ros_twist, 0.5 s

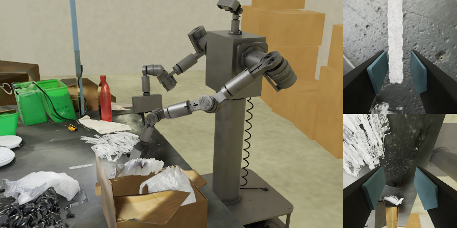R 416 -130 139, 0 17 -99, -100 2 0, 45. L 568 117 17, 28 -20 -94, -59 -81 0, 33. Camera 949 1674 876, -32 -88 -34, -94 34 0

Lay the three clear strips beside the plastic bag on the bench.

right_twist: {linear: {x: 0.000, y: 0.000, z: 0.000}, angular: {x: 0.00, y: 0.00, z: 0.00}}
right_gripper: {position: 0.045}
left_twist: {linear: {x: -0.047, y: 0.023, z: 0.118}, angular: {x: 0.00, y: 0.00, z: 0.00}}
left_gripper: {position: 0.034}
